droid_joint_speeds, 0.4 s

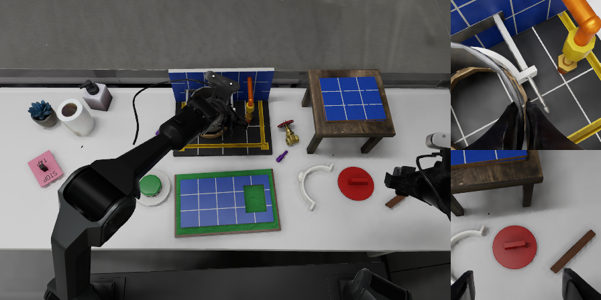R joints -31 47 -54 14 66 -21, 204 -359 281, 59 -10 -80, -17 -99 0, 57. L joints -39 121 -94 13 34 -17, 447 0 125, 53 -21 -82, -46 -88 -7, 6. Camera 3 5 849, 42 -1 -91, -2 -100 0

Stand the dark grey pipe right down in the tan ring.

[0.00, 0.00, 0.00, 0.00, 0.00, 0.00, 0.41, 0.00, 0.00, 0.01, 0.01, -0.01, -0.01, 1.00]
